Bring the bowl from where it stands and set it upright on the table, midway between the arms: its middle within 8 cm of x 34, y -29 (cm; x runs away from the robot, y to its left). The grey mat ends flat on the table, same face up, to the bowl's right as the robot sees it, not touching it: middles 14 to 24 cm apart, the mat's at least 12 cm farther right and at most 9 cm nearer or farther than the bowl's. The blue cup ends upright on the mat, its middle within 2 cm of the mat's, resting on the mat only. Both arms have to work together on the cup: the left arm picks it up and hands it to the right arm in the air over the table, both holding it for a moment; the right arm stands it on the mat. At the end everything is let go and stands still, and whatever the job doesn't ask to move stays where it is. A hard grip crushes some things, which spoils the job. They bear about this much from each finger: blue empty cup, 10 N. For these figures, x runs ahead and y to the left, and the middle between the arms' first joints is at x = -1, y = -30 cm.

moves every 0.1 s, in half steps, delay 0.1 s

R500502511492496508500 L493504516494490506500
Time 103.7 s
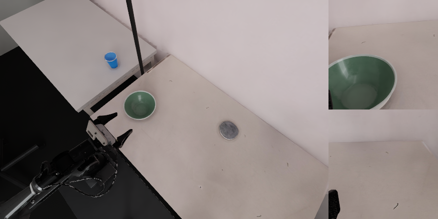C564 R567651205574517565567497425094 L460650310569526568570503428094

R501506521483490517500 L487506530490482510500
R501502530479488521500 L482508547486474514500
R504490533479486521500 L480496557484470513500
R506490542475484523500 L479484566484466510500
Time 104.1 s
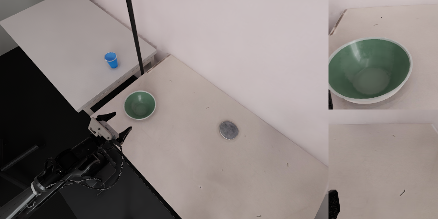C564 R567654209567533567571498430094 L456657315555541573579504438094

R506492551472482525500 L479474575486466506500
R506496559470480524500 L479472583489466503500
R507496564472480523500 L477474588490466501500
R507496549480486514500 L485472572496476499500
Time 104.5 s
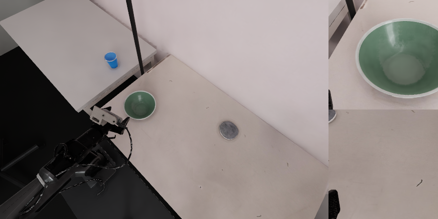C564 R567655217552554566579498439094 L450660326536554576589504455094

R509496548483488511500 L486472574497478497500
R509498551480488511500 L483476582497478497500
R510496558479486513500 L479478595497476497500
R507494541486490509500 L487472575503482497500
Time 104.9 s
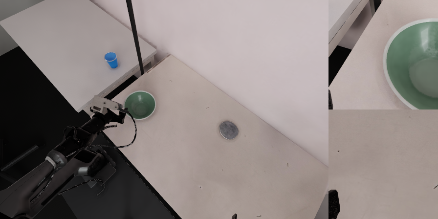C564 R568657226542566562584499446094 L445662336524560576595503468094

R507496549484488507500 L486472576506484494500
R506500562482486510500 L483476582507484496500
R507498578480484511500 L477478596508480494500
R506496554486490506500 L486472576508486494500
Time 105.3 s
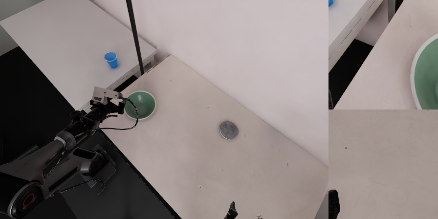C564 R569659235532576557588499452094 L442665346517564575597503476094

R504494555489490506500 L483470576511486494500
R507496564487490507500 L479472583513484493500
R509498576484488507500 L475474596516484493500
R504494558489490506500 L483466579516488493500
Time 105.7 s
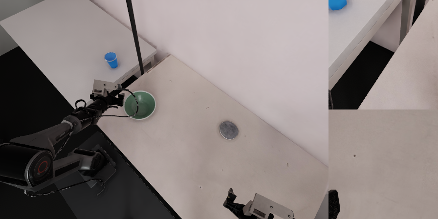C564 R570662247525582552590499457094 L438667356512564576599502483094

R503492557490490504500 L482466581517488494500
R504490564492490503500 L479466586520488494500
R506490576492490503500 L475468599520486494500
R503486557493492501500 L480460582520488494500
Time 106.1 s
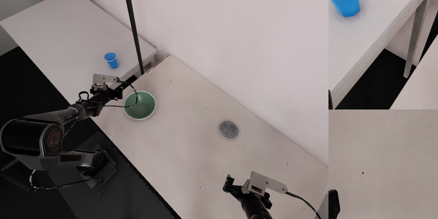C564 R571665258520586548593500462094 L434670366508563577599502489094

R503484554494492503500 L479458583523490494500
R504482561496492501500 L475460591524490496500
R506482574496492501500 L470460600527488496500
R503476554497494500500 L479452583525492497500
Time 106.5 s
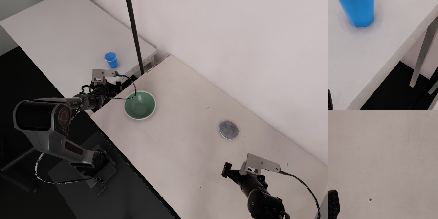C564 R572668270516588544594500466094 L430674377504561579600501494094

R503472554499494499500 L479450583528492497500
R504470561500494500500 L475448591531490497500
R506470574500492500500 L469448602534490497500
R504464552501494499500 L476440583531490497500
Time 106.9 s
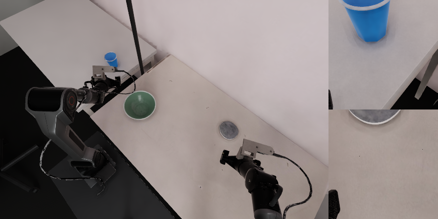C564 R573672282513590542595500469094 L427677387502556583600501497094

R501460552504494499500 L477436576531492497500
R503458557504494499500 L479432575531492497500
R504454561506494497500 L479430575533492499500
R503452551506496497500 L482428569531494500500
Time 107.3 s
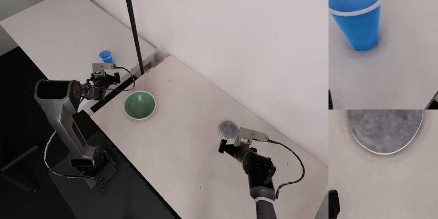C564 R574676293512590542596500472094 L424680395500552585600501500094

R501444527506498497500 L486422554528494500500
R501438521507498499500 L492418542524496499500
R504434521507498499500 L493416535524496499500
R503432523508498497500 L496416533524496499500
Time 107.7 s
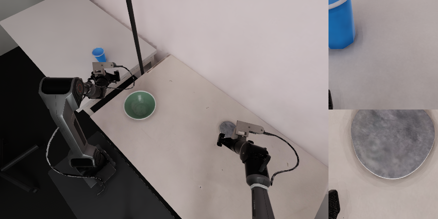C564 R575678299511590541596501473094 L422681398499550586600501501094

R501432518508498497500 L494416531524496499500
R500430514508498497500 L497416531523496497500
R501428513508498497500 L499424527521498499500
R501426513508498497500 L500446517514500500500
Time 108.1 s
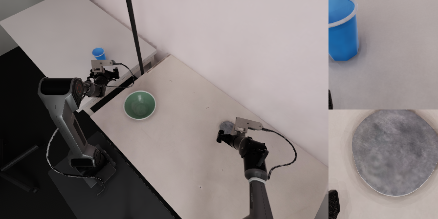C564 R575680302511590542596501473094 L422674401498544590600501502094

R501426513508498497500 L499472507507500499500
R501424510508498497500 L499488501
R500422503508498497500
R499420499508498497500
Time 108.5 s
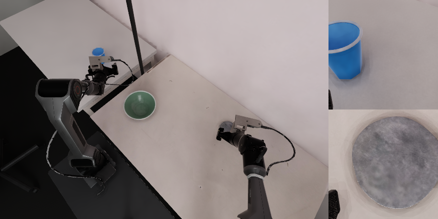C564 R575681305511590542596501474094 L422671402497541591600500503094

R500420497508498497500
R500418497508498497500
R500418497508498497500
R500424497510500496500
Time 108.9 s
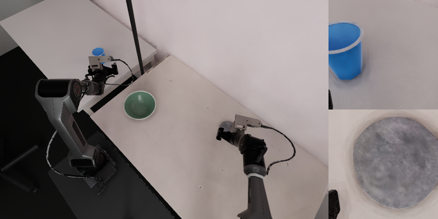C564 R575679304510591541597501474094 L422671402497541591600500503094

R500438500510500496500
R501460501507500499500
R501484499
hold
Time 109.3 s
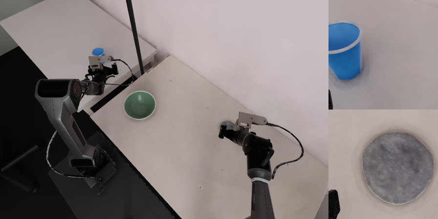C564 R575671305511589545597501475094 L422671402498541591600500503094

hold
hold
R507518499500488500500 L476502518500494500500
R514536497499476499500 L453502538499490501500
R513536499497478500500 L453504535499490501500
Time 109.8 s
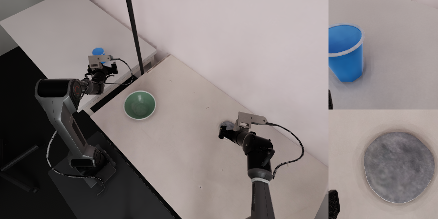C564 R575671305508589546598500481094 L419669405496540591600500505094

R518548499499478501500 L449514537497490500500
R518556499501474501500 L443518542497488500500
R516550501501476501500 L448516538497490500500
R513552504501480501500 L459518541496492501495
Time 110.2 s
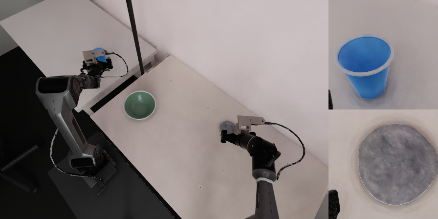C564 R577678304501589546600501496094 L410670412490540591599500511094

R510554504501486501500 L470522547496496501495
R506546517501492501500 L480528554499498501495
R504540527 L487530555499498501495
R501528535 L492528554499500501495
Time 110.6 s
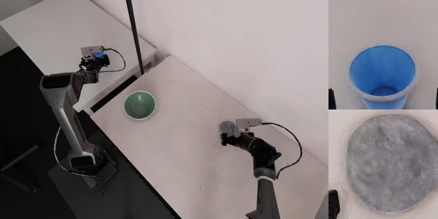C564 R579685305499589546600501502094 L406674421488541590599500513086

R499516541 L493526555499500501495
R493510541 L496514535500500500495
R489508540 L499504516500500500495
R490508524497500503495 L501496504501500501495
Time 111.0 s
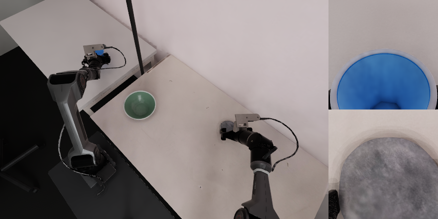C564 R580686313499588548600501502094 L405679427488542590599500513079

R492508508497500503495 L501494501501500501495
R494506500497500503495 L501492501501500501495
R494506500499500501495 L501492501503500500495
R496506499499502501495 L500492503503500500495
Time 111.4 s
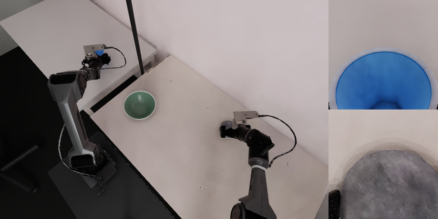C564 R579687314498588547600500503089 L405679427488543590599500513072

R496506499499502501495 L501492501503500500495
R496488499499502501509 L501492501501500501495
R496474499 L501494501501500501495
R496474499 L499494501503500500495
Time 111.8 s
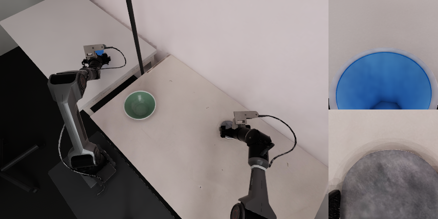C564 R579686314498589546600501502089 L405679427488542590599501513065

R497468500 L499494501501500499495
R499464501 L501494501501500499495
R500462503 L501496501500500500495
R500460503 L501496501500500500495
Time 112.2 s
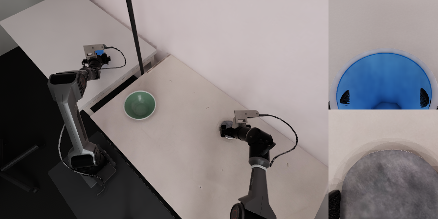C564 R579684314498589545600502501089 L405678427488542590599501513061

R500462503 L500496500500500500495
R501462501 L500498500500500500509
R501464501
R500468503
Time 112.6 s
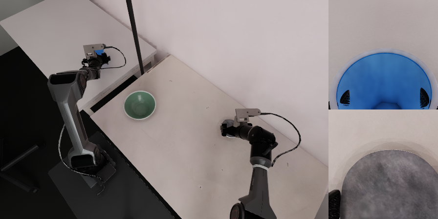C564 R579681314498589545600502502089 L405678427488542590599501513062

R500474503
R500478503
R501482501
R501482501
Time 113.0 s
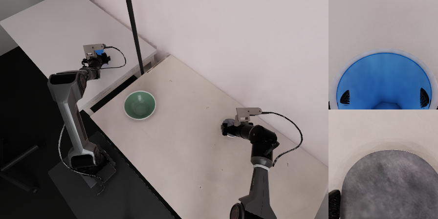C564 R579679314498589546600502501089 L405678427488542590599501513062

R500486500
R500488500
R500494500
hold
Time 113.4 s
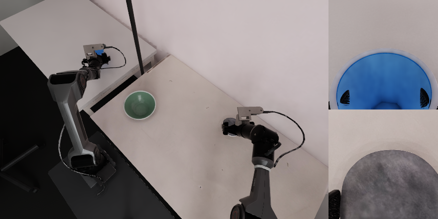C564 R579677314498588547600501502089 L405678427488542590599501513062

hold
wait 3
R500504486499504501500 L501470499
R499504473499506501500 L501440499
R501500479500506500500 L501444499
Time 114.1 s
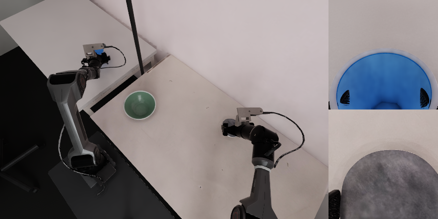C564 R578678311498589545600502501089 L405674427488542590599501513062

R506498475501510499500 L518452479500506500500
R507498465501514499500 L534462458497510500500
R507500465501514499500 L538474450497512500500
R508502463501514499500 L549488445496514501500
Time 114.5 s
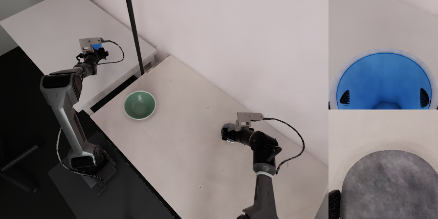C564 R577677306500590544600502495089 L407664423491541591599500510062

R510502459503514497500 L558498439494516500500
R511506455501514499500 L565500432494518500500
R513506470501512499500 L551502452497516500500
R511506466501512499500 L551502452499516499500
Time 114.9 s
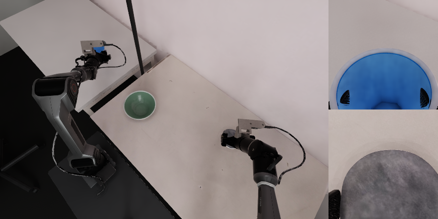C564 R576677299503590544599502489089 L415660413498542591600501502062

R513510456501514499500 L552504445499518499500
R514512446500516497500 L562506435497520500500
R516512462501512496500 L549510450497516500500
R514512458501512496500 L549512450496516499500
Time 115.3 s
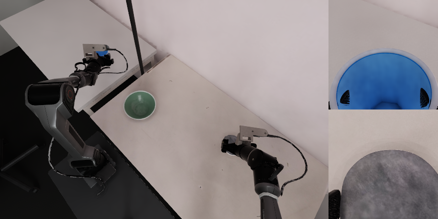C564 R576676291506590544598502482089 L423657405505541591600501494062

R511514449501514499500 L554512443496518499500
R511516438501516499500 L562512432493520499500
R513516456500514497500 L549516450493516499500
R513518453500514497500 L548518449493516499500
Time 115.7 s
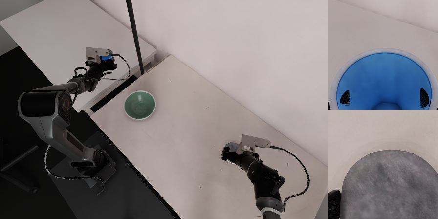C564 R575676282510589544597502475089 L431654396514541590599501485062

R511518443500514497500 L551520443493518499500
R511522429500516497500 L559520432493522499500
R513522450500512497500 L548524449493516499500
R513524453500512497500 L548524449493518499500
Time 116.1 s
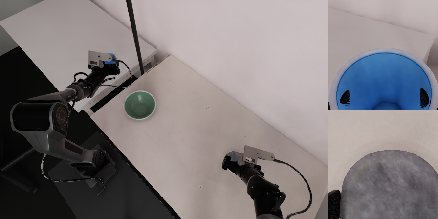C564 R575676272514589544595501468089 L438651387522540589597502475062

R511526449499512499500 L551524443492518497500
R511530438499514499500 L558524433492522497500
R510530453499510499500 L545528449490516499500
R511540472499506499500 L545530449489516497500
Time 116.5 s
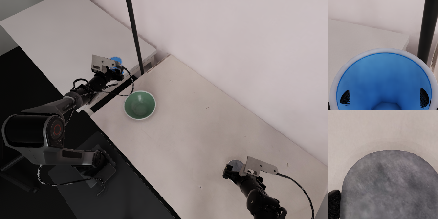C564 R575676263517588544592501462089 L446648378531539587594502465062

R511550486 L549530442489518497500
R510558487499504499500 L556532432487520499500
R510554490 L542536449487516499500
R508552494 L542538449487516499500
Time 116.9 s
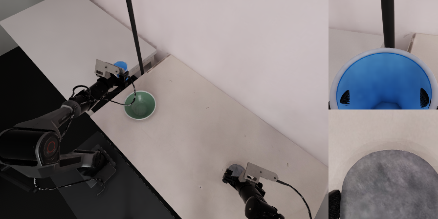C564 R575679261519587546592501460089 L454645369541537583589503455062

R508552497494500500500 L547540445487518499500
R508556497493500501500 L555538433487522499500
R507550496493500501500 L541540450486516500500
R507544496493500501500 L541542450486516500500
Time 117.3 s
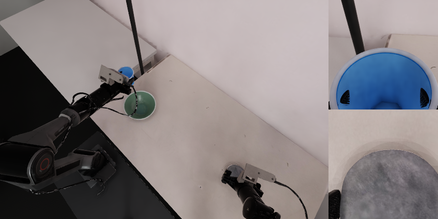C564 R576683261519587546591501460089 L462643360550536579584504445062

R506536497 L545544446486518500500
R506534497 L552546436486522500500
R506534497 L538546453483516500500
R506534497 L538548453483516500500
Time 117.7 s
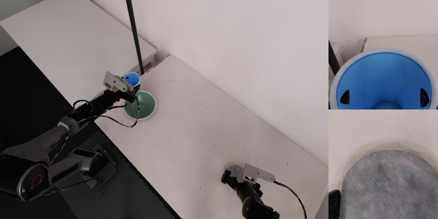C564 R576684261519587545591501459089 L469642350559535573576505435062

R506526497 L544548448483520500500
R504514499 L552550436483524503500
R503506500 L538550453483516503500
R501504499500500500514 L538552453483518503500
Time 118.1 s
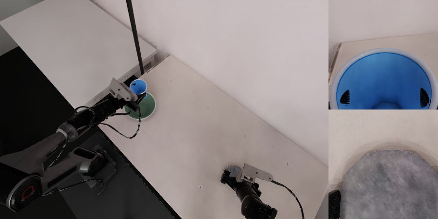C564 R576687261519588544591501460089 L477642341569534564567505426062

R500504497500500500505 L540554449482520504500
R500504497 L549554439483524506500
R496490490 L554556435483528506500
R491476483 L554558435483530506500
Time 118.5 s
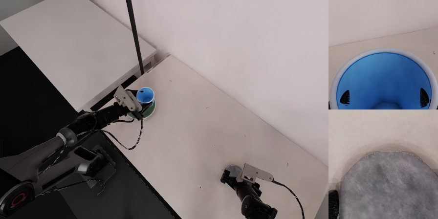C564 R577687261519588544591500460093 L485643331578534553555505416062

R489466477 L548556441483526509500
R480448475503498497500 L548558441483528509500
R472438472504494493500 L549562439483530511500
R470440473506492492500 L547562445483528511500
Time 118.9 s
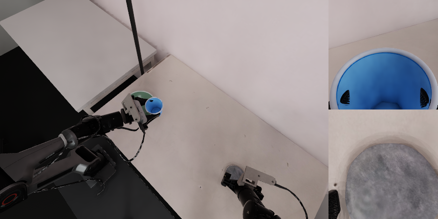C564 R575680257520587545592499460093 L494643319587533537538505408062

R462450482510488487500 L548564443484528513500
R456460490514482483500 L552560442484528513500
R458466497517482483500 L548556449484526513500
R458466506521480482500 L552552450486526511500
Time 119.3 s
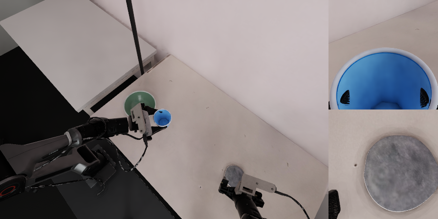C564 R569673254523583551594494467093 L502646308591535520519505402062

R456466510525480483500 L555550448486526511500
R458468511525480486500 L552550448489526511500
R456468513525478489500 L552550448489526511500
R453468513527478490500 L555552445489526511500
